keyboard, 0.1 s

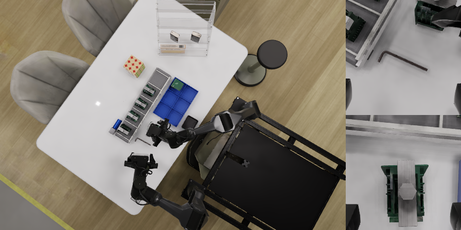R -94 1088 -26, -46 86 21, 42 0 91, 69. L -160 1004 -160, -8 85 52, 98 15 -10, 79. Camera 1187, 0 100 5, 100 0 0

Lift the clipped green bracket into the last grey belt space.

R> a4 f6 w2 L> f1
